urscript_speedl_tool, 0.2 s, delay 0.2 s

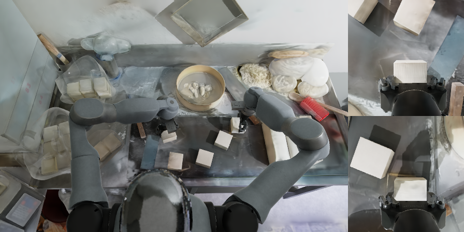R 366 1191 544, 0 100 0, 5 0 100, 81. L -37 1186 491, 0 100 0, -95 0 -33, 80. Camera 1236, 0 89 45, 100 0 0

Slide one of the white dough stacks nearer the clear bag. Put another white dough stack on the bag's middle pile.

speedl(in_tool([0.101, -0.029, -0.191, 0.01, 0.00, -0.47]), a=5) # right
rq_move(70) # right
speedl(in_tool([-0.023, 0.116, -0.163, -0.01, -0.02, 0.37]), a=5) # left
rq_move(70) # left
